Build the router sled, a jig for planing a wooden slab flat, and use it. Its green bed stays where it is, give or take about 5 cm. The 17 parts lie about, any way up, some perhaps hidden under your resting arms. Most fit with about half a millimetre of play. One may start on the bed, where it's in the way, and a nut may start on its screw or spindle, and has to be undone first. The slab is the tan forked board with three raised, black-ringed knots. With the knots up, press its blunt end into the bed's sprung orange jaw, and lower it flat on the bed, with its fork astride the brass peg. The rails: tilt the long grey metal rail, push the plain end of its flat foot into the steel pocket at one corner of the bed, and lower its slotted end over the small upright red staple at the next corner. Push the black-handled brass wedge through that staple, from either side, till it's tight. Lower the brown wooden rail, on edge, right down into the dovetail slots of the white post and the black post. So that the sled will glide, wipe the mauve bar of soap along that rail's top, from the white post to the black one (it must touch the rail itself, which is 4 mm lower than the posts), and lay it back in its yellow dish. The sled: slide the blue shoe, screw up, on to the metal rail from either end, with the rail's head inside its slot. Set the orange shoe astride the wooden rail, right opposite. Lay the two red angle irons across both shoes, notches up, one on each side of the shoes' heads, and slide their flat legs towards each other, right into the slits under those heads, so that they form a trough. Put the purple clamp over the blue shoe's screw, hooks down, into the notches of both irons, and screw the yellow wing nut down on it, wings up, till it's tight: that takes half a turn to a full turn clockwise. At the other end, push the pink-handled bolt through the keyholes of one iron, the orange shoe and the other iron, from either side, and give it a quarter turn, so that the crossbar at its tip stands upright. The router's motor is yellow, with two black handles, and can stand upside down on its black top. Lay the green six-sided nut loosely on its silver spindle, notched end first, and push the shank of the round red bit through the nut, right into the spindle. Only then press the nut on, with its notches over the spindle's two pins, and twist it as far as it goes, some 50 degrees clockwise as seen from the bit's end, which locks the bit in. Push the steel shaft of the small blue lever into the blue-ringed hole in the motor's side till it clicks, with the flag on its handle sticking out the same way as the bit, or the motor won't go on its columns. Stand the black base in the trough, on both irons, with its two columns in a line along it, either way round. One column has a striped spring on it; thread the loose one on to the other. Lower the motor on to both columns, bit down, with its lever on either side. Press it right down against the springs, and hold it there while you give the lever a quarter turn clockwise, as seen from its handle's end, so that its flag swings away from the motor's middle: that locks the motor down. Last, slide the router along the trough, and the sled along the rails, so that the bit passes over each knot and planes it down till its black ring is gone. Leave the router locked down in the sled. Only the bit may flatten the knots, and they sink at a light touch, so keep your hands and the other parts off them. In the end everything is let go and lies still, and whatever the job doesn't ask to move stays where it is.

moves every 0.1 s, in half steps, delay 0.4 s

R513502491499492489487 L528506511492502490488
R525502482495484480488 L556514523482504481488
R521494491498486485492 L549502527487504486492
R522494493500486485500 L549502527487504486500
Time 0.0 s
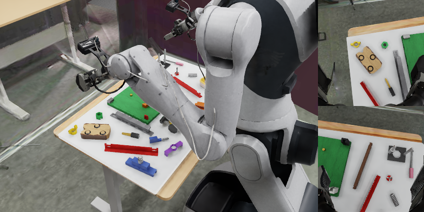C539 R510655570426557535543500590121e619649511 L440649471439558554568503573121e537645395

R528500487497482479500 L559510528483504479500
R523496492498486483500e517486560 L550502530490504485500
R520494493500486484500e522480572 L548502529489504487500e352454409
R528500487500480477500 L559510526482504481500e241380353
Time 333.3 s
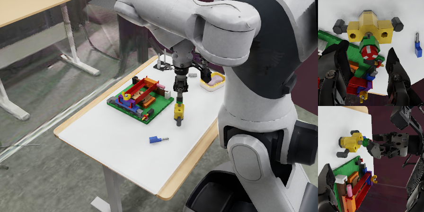C539 R549672531484527405478405477108e611597576 L522690495500600494493495400049e485572454

L498486506
hold
hold
hold
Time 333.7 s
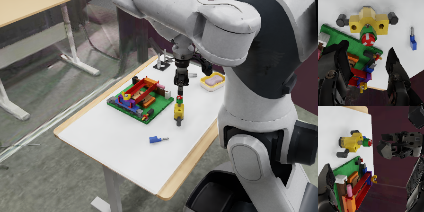C539 R549672531484527405478405477108e611597576 L522681495500600495493495400049e484566452

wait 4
R495498497495510488460 L502506499501514498505
R487498493490522477460 L503512497502528499505
R491500494487526470460 L506516493503532497500
R495504495487524470468 L507516489501534496500
R495506497489524470479 L505518489501534496500e508494508
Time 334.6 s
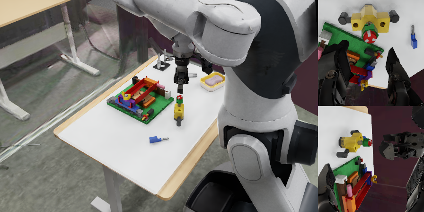C539 R548672531483526405476405478103e611597576 L522680496499600496491496401050e484565452

R493506496489524470491 L507518489501534496500e513486514
R495506497487524470500 L501516490501534498500
R495508497487526470500 L500514492501534498500
R495510497489526470500 L500510494500520500500
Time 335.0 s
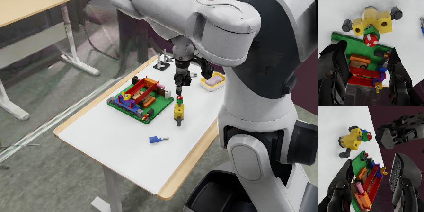C539 R545672530471523407455411492052e614597576 L523683496501600498468499405054e484567452

R494508498487524470500 L499506496e519480515
R492506498487524472500 L501502496e520476518
R492508498487524472500 L495500497
R493508496487524470500 L497502497
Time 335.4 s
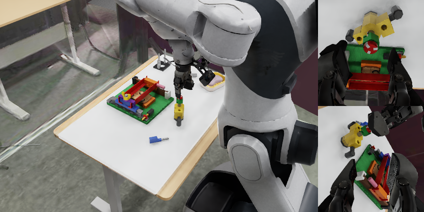C539 R542673530459523412438422508046e617596576 L524685495503600499447501415054e485565453

R490508497487524470500
R486506496487524472500
R485508496487524472500 Le511490507
R485508494487524472500 Le510490509
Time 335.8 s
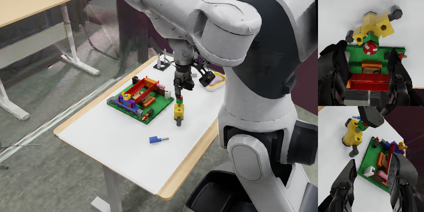C539 R540675530449525418426438527046e620595575 L524685495503600499446501416054e488562455

R486508492484524473500
R484506492484524473500
R482506491487524472500
R477504492487524472500
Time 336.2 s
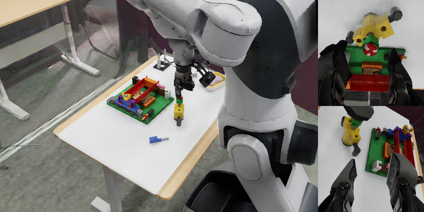C539 R536676530440530425422458546046e623594575 L524686494503600499446501416054e488562456

R475504491484524473500
R473504491486524474500
R476506488486522474500
R475504485484522473500e501510498
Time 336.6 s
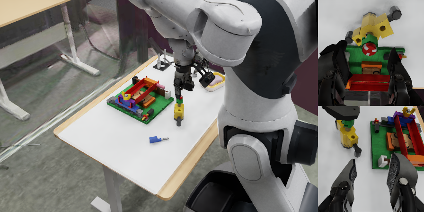C539 R532678529434536434425479563046e625594575 L524686494503600499446500416054e489561456

R474504487484522473500e499510498
R477504486484522473500
R476506488487522472500
R476504490487522472500
